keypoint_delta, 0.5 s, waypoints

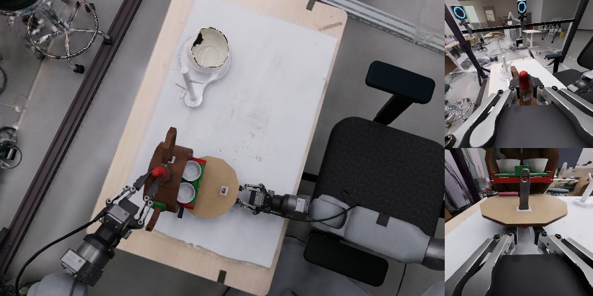R 16 1000 3, -94 26 23, 24 1 97, 26. L -143 726 38, 51 35 79, 84 1 -55, 18. Camera 1037, 1 99 13, 100 -1 0

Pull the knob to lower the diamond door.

R498508502499495505497495496 L500500500496500503504500498
